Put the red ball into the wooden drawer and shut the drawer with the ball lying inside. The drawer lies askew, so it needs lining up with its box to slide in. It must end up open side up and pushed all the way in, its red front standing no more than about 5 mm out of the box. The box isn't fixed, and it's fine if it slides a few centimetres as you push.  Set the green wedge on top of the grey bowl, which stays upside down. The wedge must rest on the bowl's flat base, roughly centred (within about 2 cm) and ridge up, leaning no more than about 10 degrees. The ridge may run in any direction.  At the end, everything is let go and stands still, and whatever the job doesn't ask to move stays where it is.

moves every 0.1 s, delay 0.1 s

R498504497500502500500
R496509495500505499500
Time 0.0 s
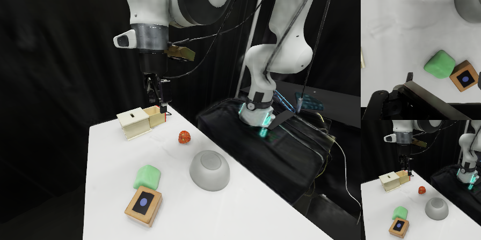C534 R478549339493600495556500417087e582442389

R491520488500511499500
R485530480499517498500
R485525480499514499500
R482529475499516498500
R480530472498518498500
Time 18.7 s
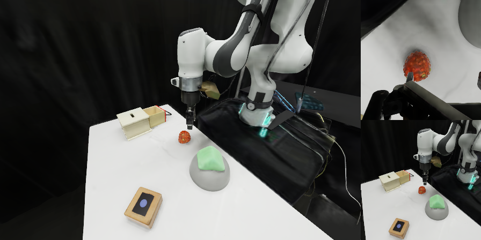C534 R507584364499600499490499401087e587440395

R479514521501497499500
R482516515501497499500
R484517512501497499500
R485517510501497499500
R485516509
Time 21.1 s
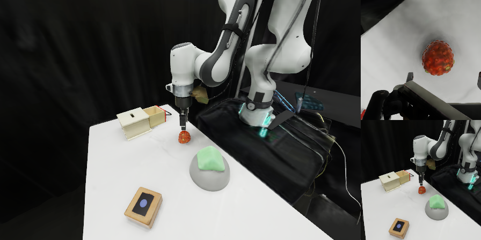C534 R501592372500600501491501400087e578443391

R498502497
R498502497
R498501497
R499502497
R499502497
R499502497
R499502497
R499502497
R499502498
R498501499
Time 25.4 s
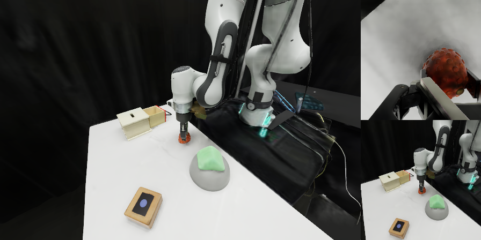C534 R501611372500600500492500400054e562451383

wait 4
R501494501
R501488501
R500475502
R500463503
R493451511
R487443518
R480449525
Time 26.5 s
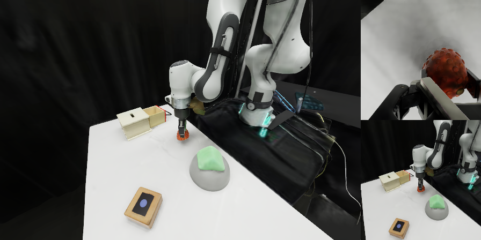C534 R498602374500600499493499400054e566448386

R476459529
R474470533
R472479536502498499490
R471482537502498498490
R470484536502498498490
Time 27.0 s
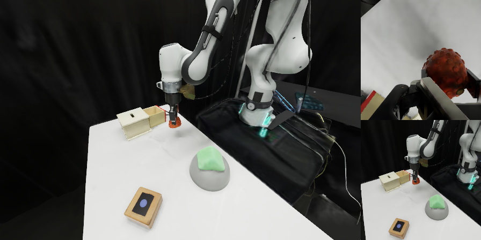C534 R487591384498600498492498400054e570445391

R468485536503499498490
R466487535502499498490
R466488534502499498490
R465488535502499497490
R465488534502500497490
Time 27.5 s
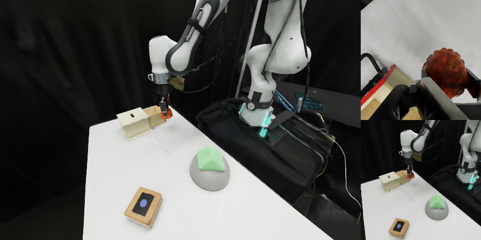C534 R474585397498600499494499400054e567447393

R465488534
R464488534
R465488534
R466488533
R468489531501500498490
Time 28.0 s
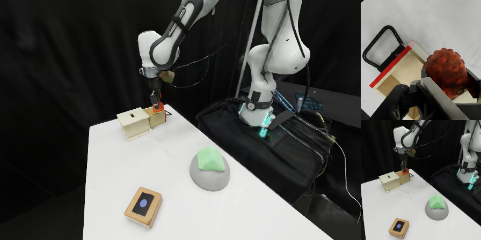C534 R461580409498600500494499400054e560450394

R472490527
R477492523
R483494517
R488499513
R491503511
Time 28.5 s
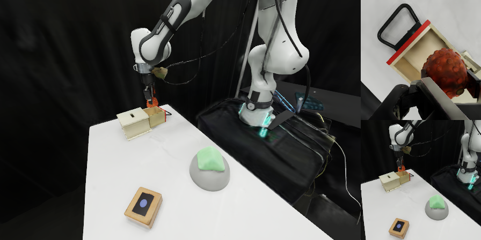C534 R453578416498600500495500400054e555454395

R493506510
R494506509
R495504508
R496504507
R498505505
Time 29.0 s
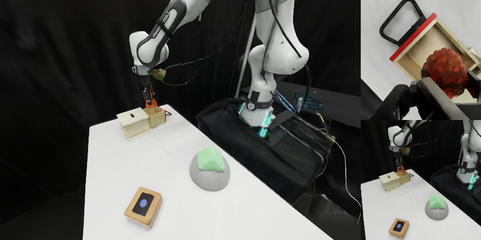C534 R451581418499600500495500400054e551456395

R499505504
R499503504
R498500504
R497498504
R497497503
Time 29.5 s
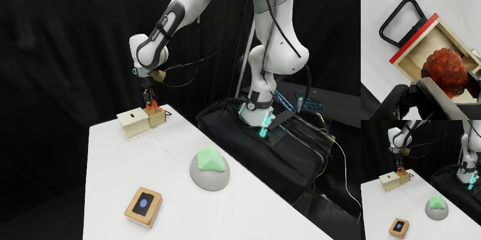C534 R451583418500600500495500400054e550457395

R498498503
R500498503
R500499503
R500499503
R500499502
R500499502
R500499502
R500498502
R500498502
R500499502
R501499502
R501499502
R501499502
R501499502
R501499502
R501499502
R501499502
R501499502
hold
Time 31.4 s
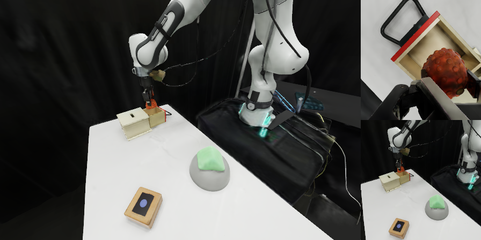C534 R450582419500600500494500400054e550458395

hold
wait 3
R500506499
R500511499
R500523499
R499532499
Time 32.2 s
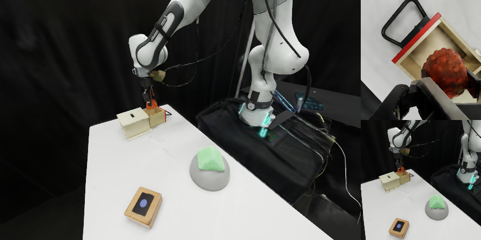C534 R451584419501600500494500400054e549459395

R498537498
R497537497
R497529496
R496523497
R495517497498499502490
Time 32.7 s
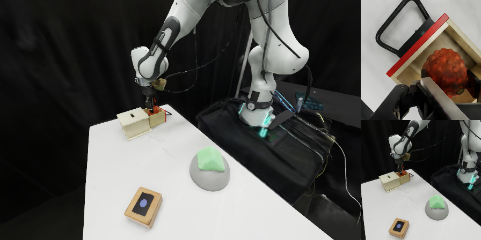C534 R452597420502600502494502400054e544463394

R495513497498499503490
R495512497498500503490
R495511498498500503490
R496509498498500502490
R496509498498500502490
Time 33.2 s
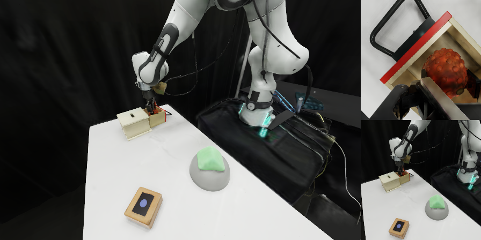C534 R452601419503600502494502400054e542466394

R496509498498500503490
R495509498498500503490
R496507499498500503490
R496505499498500502490
R496503498498500502490
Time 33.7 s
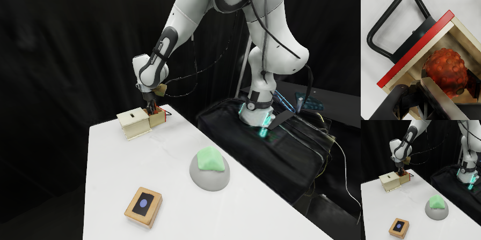C534 R452603419503600502494502400054e540467394

R496501498498500503490
R496501498497500503490
R497501498497500503490
R497501498498500502490
R497501498498500502490
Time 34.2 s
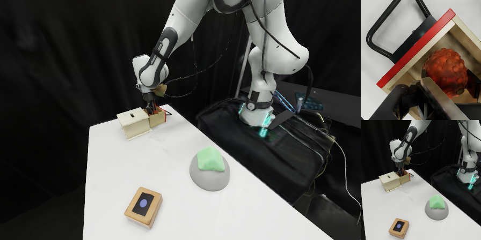C534 R451603419502600502494502400054e540467394

R497501498498500502490
R497501498498500502490
R497501498498500502490
R497501498
R498501498
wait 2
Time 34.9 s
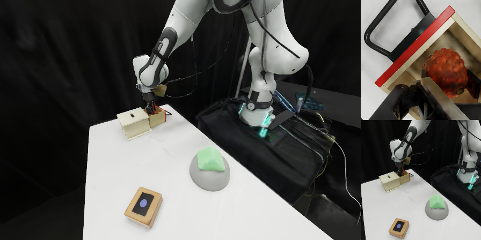C534 R451604419501600500494500400054e540467395

hold
hold
hold
hold
hold
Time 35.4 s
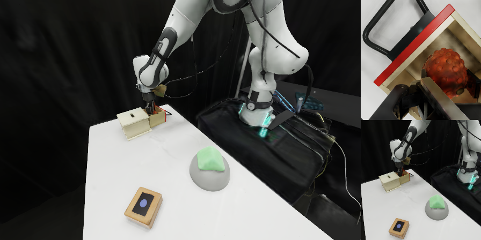C534 R450604419500600500494500400054e540468395

hold
R502500500500500500514
R502500500500500500513
R501499500500500500513
R501499500500500500509
hold
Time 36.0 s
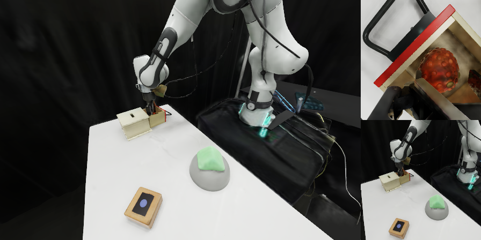C534 R450604419500600500494500400067e540467395

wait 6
R501493500
R501487500
R501474500
R502463500
R508455503498503500500
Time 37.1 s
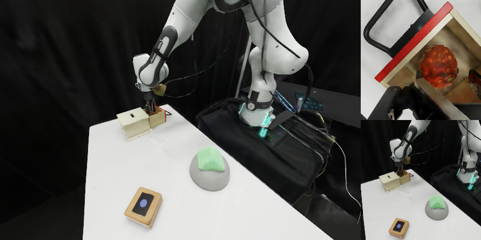C534 R449600419499600500494499400067e542465396

R513452507496507500500
R523459514493512502467
R529468518490517503467
R536482523488520503468
R537492525487521504484
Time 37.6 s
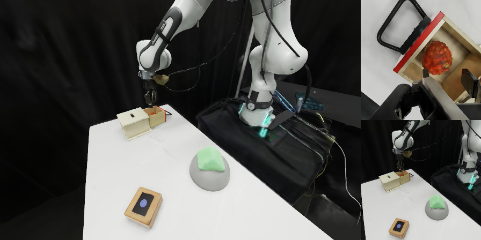C534 R454587424494599490480489403034e550457399

R536499525487521505500
R534502524488520505500
R533503521488520505500
R531502520487520506500
R530501520487520506500
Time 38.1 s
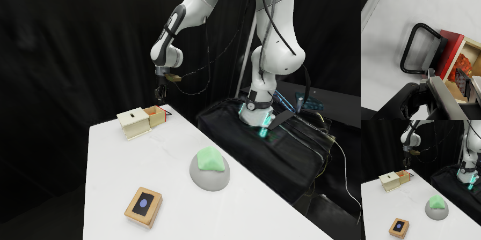C534 R466589434483596477456471415034e557453406

R530500521487520506500
R520498513492514504500
R518498511492513504500
R514497508492512504500
R513498508492512504500
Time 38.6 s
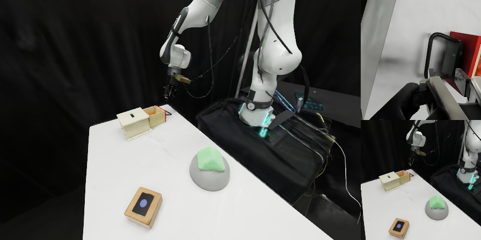C534 R476591442471591470441458431034e560451411

R510497506495508503500
R506500502496505502500
R502502498496503502500
R500504496497502502500
R500506497497502501500
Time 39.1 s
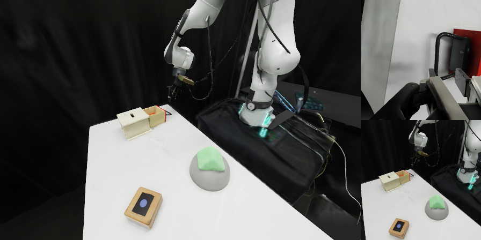C534 R479592445466589468437453438034e561451413

R499506498498502501500
R497508498
R495510498
R494511498
R494510499
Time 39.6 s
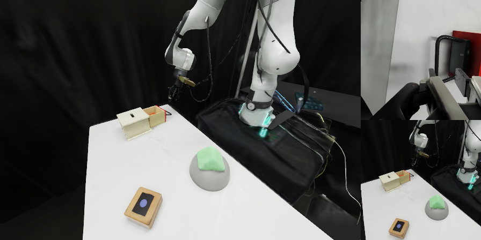C534 R480594444464588467436452440034e561451413

R494508500
R493505501
R493504502
R493503502
R493502503
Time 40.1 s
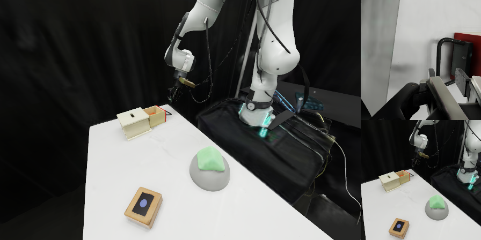C534 R480595443465588467436452440034e560452413

R493502503
R493502503
R493502503
R493502503
R494502502
R496502501
R498502500
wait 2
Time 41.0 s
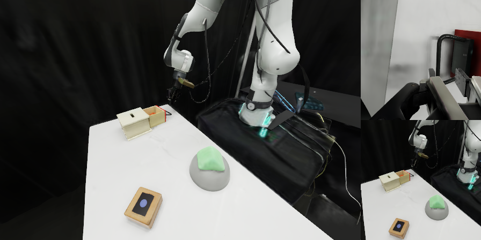C534 R478596444465588468436452440034e559453413

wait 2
R497504498
R494510495
R490521492
R488529491
R489530492
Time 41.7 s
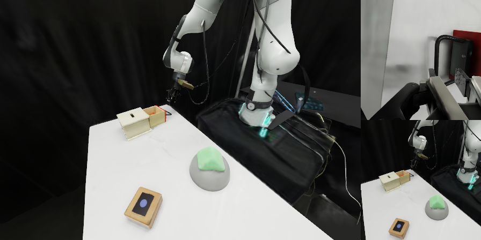C534 R476599441464587467437451440034e556455414

R490528494
R491523496
R492517497
R493513498
R494510499
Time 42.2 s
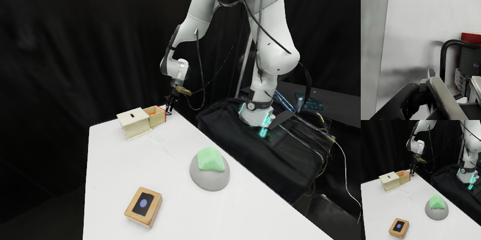C534 R473609438465587467436451440034e549460414

R496507499
R496507499
R497507499
R496508499
R497506499
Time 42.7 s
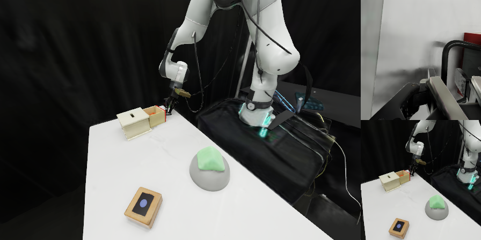C534 R472611437465587467436451440034e547462415

R498504500
R499502501
hold
hold
hold
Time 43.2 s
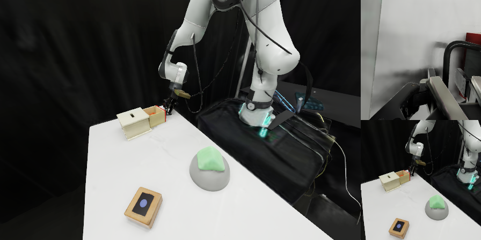C534 R471612437465588467436452440034e546463415

hold
hold
hold
R500500499500499500466
R500500499500499500466
R500500499500500500467
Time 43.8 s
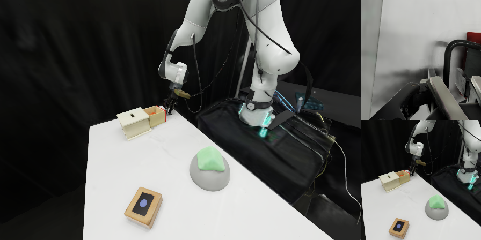C534 R471612438465588467437452440017e546463415

R500500499500500499483
R500500499500500499492
R500500499500500499491
R500500499500500499491
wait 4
R497499497
R495498495501500498491
R492496493502500497491
R490495492503500496491
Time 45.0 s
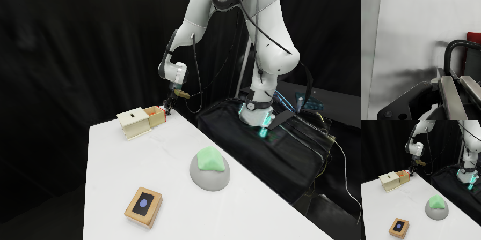C534 R470612437465588468437453439009e546463414

R489494490503501495491
R490494490503501495491
R494495489503504496491
R497495488502506497491
R500495487502508498491
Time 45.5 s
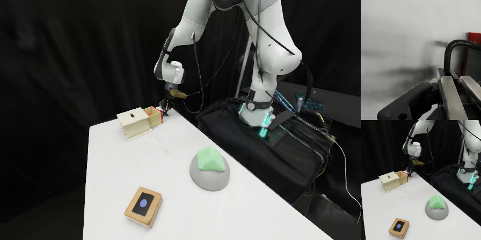C534 R466611432469591472433458439009e545463410

R503495486501509498491
R505495489501508499491
R504495490500506499491
R503494490499505500491
R502494490499504500491
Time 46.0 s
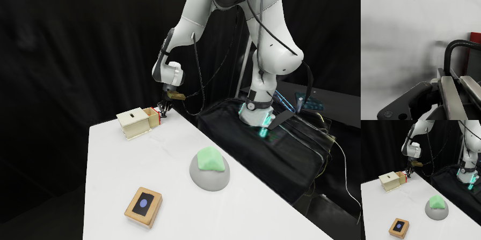C534 R464611428469592475429460442009e544463407

R502494491499503500491
R500494491499503500491
R499494491
R498494492
R498494494
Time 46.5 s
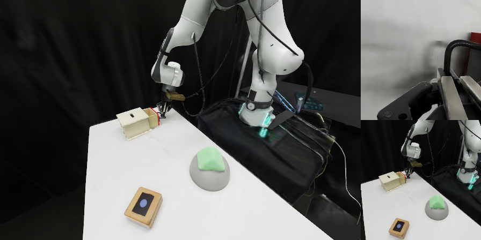C534 R463611426469592476428461443009e544463406

R499494496
R500494497
R500494498
R500494498
R500494498
R500494498
R500494498
R500494498
R500494498
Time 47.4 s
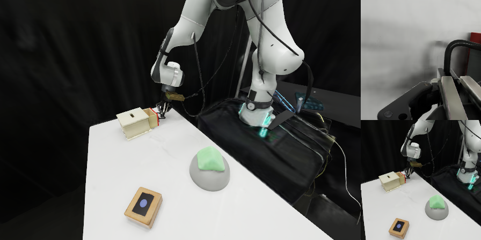C534 R463611425469592476427461444009e544463405

R500494499
R501495499
R502496499
R503497499
R503498499
